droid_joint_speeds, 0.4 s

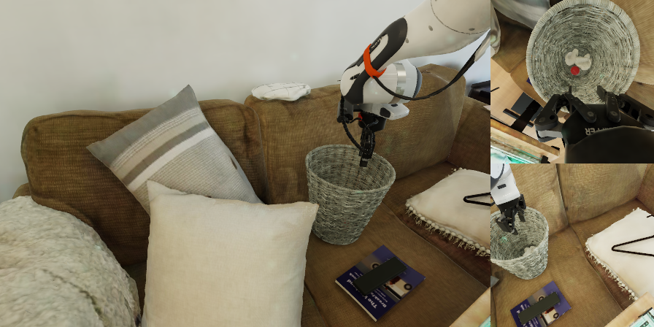R joints 43 40 -48 -120 42 136 104, 554 -51 324, -5 0 -100, 67 -74 -3, 64. Camera 60 699 842, 70 -44 -56, -51 -86 3

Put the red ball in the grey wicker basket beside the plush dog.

[0.22, -0.22, -0.21, -0.06, -0.22, -0.01, 0.16, 0.27]
